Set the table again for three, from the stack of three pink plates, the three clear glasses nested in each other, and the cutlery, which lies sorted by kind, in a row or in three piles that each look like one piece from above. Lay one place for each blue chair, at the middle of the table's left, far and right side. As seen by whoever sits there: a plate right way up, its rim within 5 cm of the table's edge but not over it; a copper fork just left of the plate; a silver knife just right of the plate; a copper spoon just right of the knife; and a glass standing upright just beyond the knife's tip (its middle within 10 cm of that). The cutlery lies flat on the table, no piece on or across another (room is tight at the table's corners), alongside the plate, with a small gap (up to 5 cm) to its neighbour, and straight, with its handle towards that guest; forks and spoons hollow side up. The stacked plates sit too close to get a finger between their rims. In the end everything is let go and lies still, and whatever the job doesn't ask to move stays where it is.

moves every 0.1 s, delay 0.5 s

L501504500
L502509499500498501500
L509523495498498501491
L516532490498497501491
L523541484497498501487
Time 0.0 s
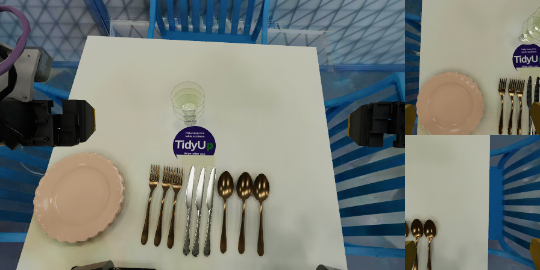C567 R575601296501589546600500498093 L438598299503588548600498497093

L525546481497497501491
L527550482497497501487
L527552483496496501491
L528552484496497501487
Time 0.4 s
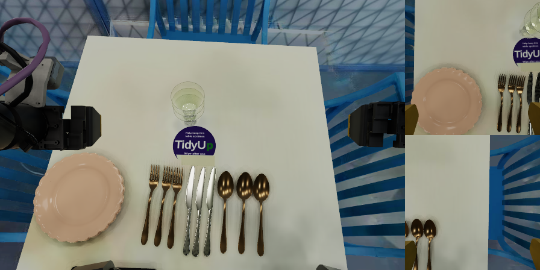C567 R575601296501589546600500498093 L440606297504591542600497497087

L528553484496497501491
L526549484496497501489
L523544485497498501493
L515530489498498501494
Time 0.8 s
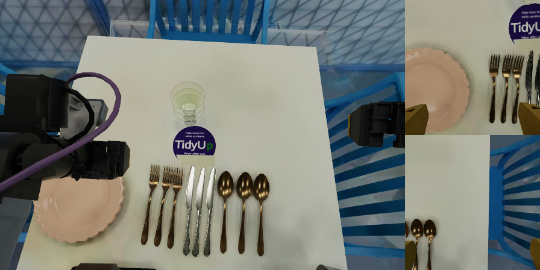C567 R575601296501589546600500498093 L450625289505595531600497494070

L509521491498499502500
L503509497
L500505500
L498502501
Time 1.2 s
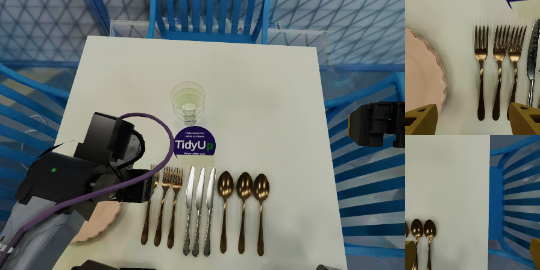C567 R575601296501589546600500498093 L460645280504598519600498490054

L498502500
L497502499
L497502498
L498501498
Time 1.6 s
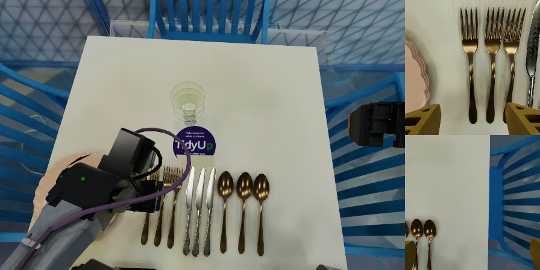C567 R575601296501589546600500498093 L464652277504599516599498490050

L499501498
hold
hold
hold
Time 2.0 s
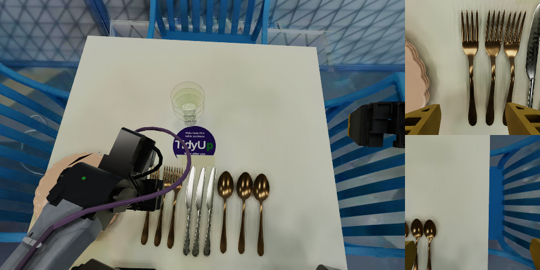C567 R575601296501589546600500498093 L464652277503599517600498491050

hold
hold
hold
L502506505502501499495
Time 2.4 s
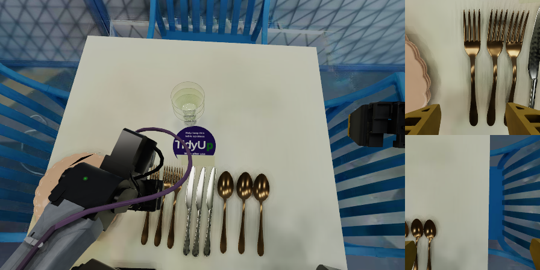C567 R575601296501589546600500498093 L464652277502599517600500491050

L505511511505501497495
L506527513506501497483
L507538516507501496485
L506542513505501497487
L506539512505501497494
L505527510504501498500
L503520506503501498500
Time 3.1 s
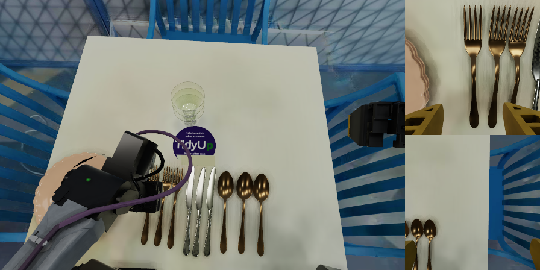C567 R575601296501589546600500498093 L463656277502599516600500491042

L504509507503501498500
L504502508503501498500
L504498509503501498500
L504498508503501498500
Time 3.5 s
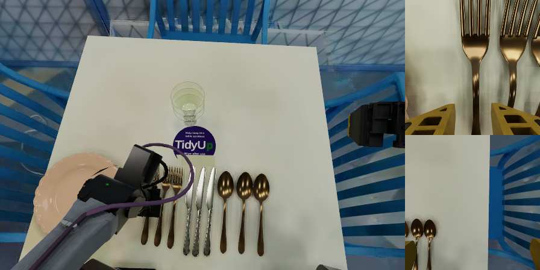C567 R575601296501589546600500498093 L463671275500599514600501491025

L504498507503501498500
L504498507503501498500
L503498505
L502498503
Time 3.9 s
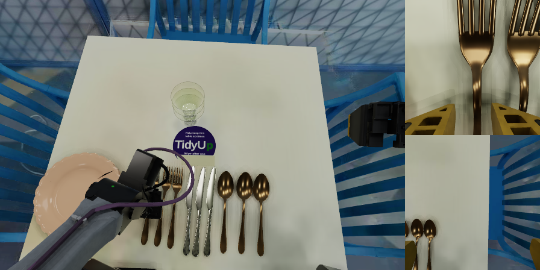C567 R575601296501589546600500498093 L463675275500599513600501491025

L502499502
L501499501
hold
hold
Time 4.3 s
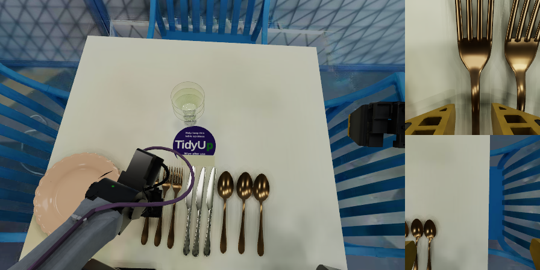C567 R575601296501589546600500498093 L463674276501599515600500491025

hold
L501499501500500500475
L501499501500500500475
L501499501500500500492
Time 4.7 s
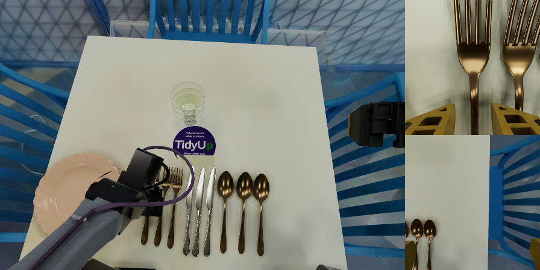C567 R575601296501589546600500498093 L463674277501599516600500491025

L501499501500499500495
L501499501500499500495
L501499501500500500495
hold
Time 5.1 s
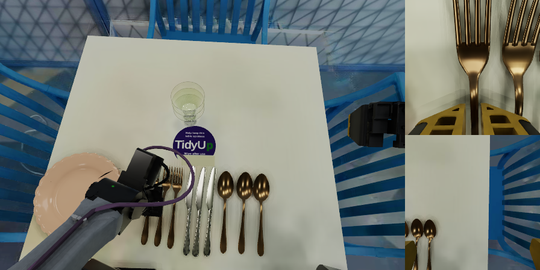C567 R575601296501589546600500498093 L463674277502599516600500491007

hold
hold
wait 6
L497494493497500501495
L494488486494500502495
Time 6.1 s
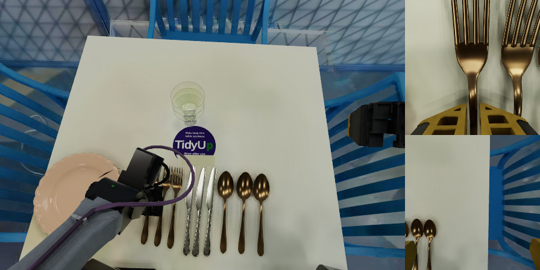C567 R575601296501589546600500498093 L464674277502599516600500490006

L497472487495502502495
L499459489496505501495
L518453504500517500495
L534456516501529499495
L551471523500541499495
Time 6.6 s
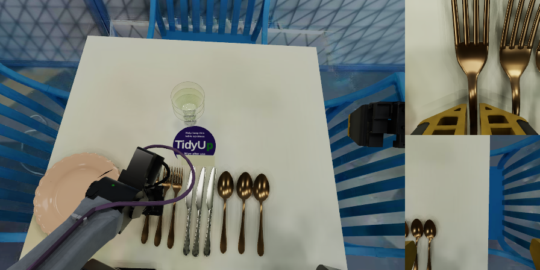C567 R575601296501589546600500498093 L464673277502599516600500490006

L558485528498548501495
L561495527497552502495
L561497528498554501495
L560497528498554501495
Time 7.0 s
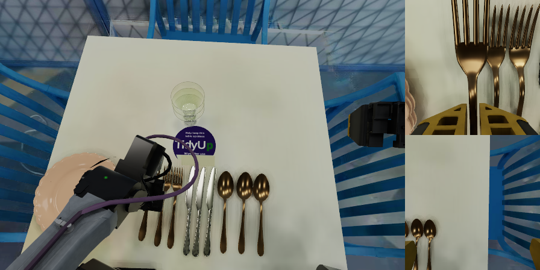C567 R575601296501589546600500498093 L468660280503598517598500482006

L559498527497554501495
L559502526496554502495
L558504524495554502495
L555511523496549502495
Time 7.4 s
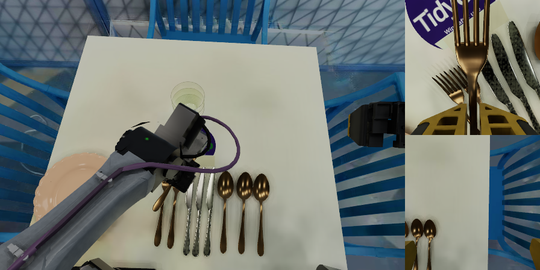C567 R575601296501589546600500498093 L488654292510598514580500440006

L551516522497545501495
L541526517497534500495
L533533514498525500495
L519539504497514500495
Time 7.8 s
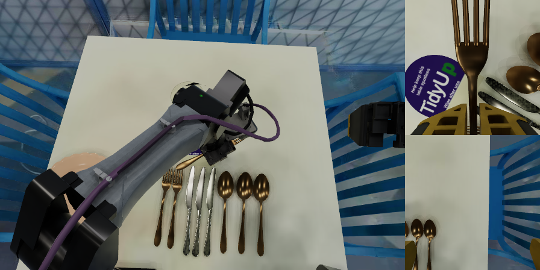C567 R575601296501589546600500498093 L510653307516598509540502408006

L511541499497507500495
L505536494496504500495
L501534491495503501495
L499528491495502501495
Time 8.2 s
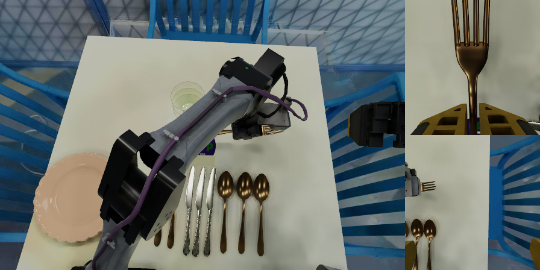C567 R575601296501589546600500498093 L529658319519598505501505400006

L499523491495502501495
L499517492496502500495
L500515493496502500495
L499515493496502500495
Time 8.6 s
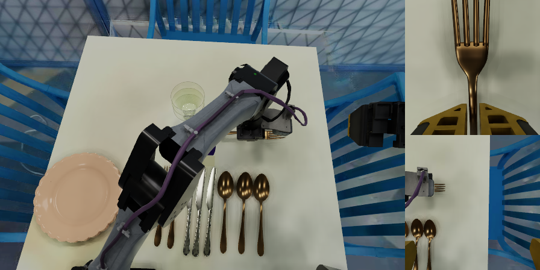C567 R575601296501589546600500498093 L532666320518598502494503400006

L499514492496502500495
L499513493496502500495
L499509495
L500504498
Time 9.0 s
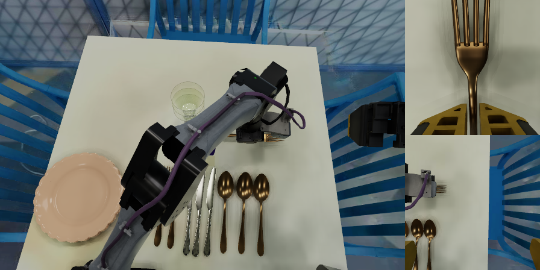C567 R575601296501589546600500498093 L532669319517599501494503400006

hold
hold
hold
hold
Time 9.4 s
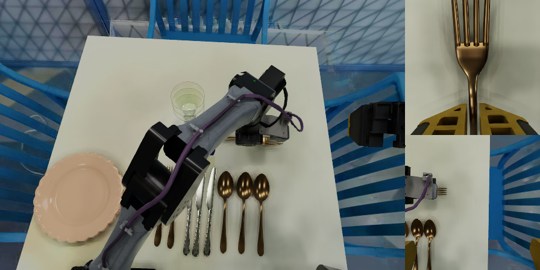C567 R575601296501589546600500498093 L532672318517599498492500400006

hold
hold
hold
hold
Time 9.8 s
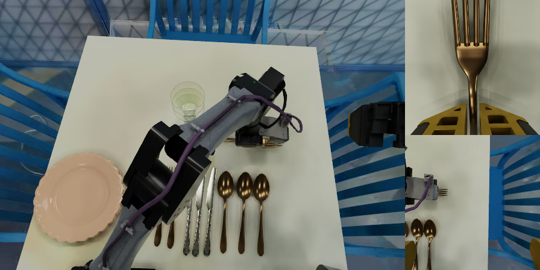C567 R575601296501589546600500498093 L532673317517598497491499400006

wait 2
R498505499500502500500 L499499501501499501514
R496510498499505500500 L499499501501499501511
R484525492497507500491 L496492497499500502511
R475534487497509500491 L492486494497500503500
R465543481496509500487 L490470495497500504511
R462547480495511501491 L489454496497500504509
R460551481495511501487 L486439501500499502509
R459554482494512502491 L479436501501498502505
R458554482494511502487 L466434500502496503505
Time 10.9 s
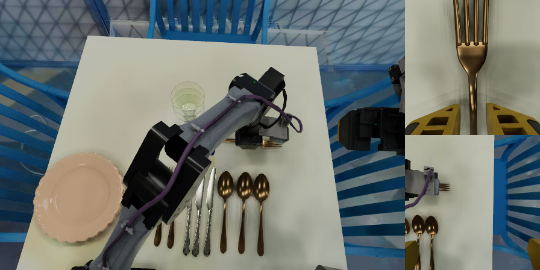C567 R571608294500592540600501497087 L532673317517598497491498400018

R457554483495511503492 L456425505504494502500
R460551483495509502489 L446418511508492501500
R463550483493508502493 L439417515511491501500
R475538487494505500494 L431427515512490502500
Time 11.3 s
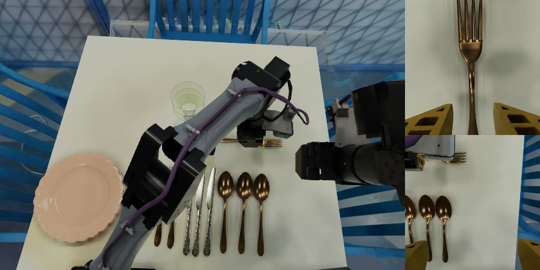C567 R556627285500596528600501496070 L531664317516599495491497400031

R485528489495503498500 L426437515512489502500
R493513495498503499500 L420450514512488503500
R498506497 L416462512511488505500
R501503498 L415474514512488506500
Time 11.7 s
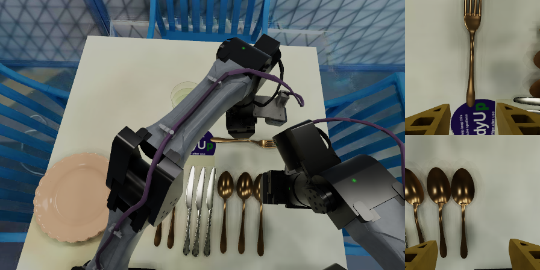C567 R541645275499599516600502495055 L521648319516599497497498400034

R502503497 L417480519514488506500
R503504497 L419492521516488505500
R503504496 L422500525517488505500
R503503497 L432511520515489505500
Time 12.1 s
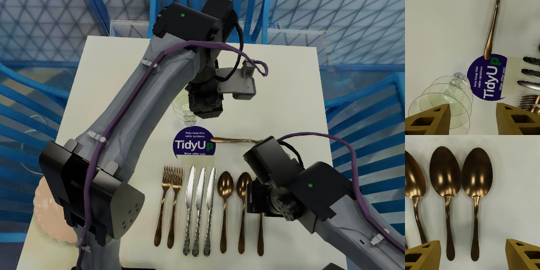C567 R536653272500599512600501494051 L500632324516598509510508401034

R502502498 L441516519514490505500
R501501499 L458512511510493505500
L470505507508495504500
L482492508508498503500
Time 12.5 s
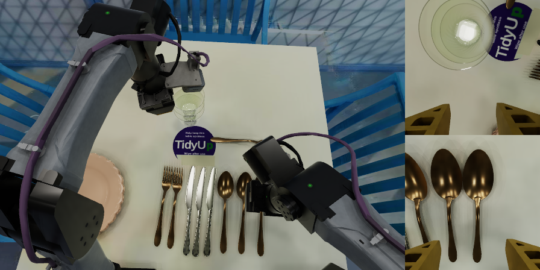C567 R535654272500599512600501493051 L473632327509598515525513404034

L488486507508499503500
L490482506508499503500
L491482505507499503500
L491483504507498503500
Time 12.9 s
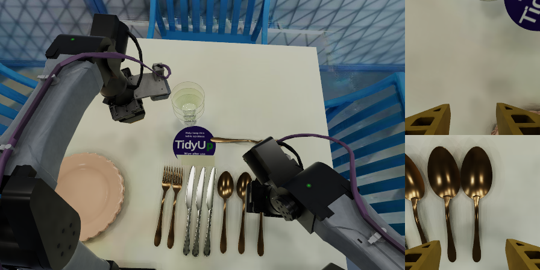C567 R536654272500599511600501492051 L457643327505598518534515407034

L491483503507498503500
L492485503506498502500
L494491502503499502500
L496499502
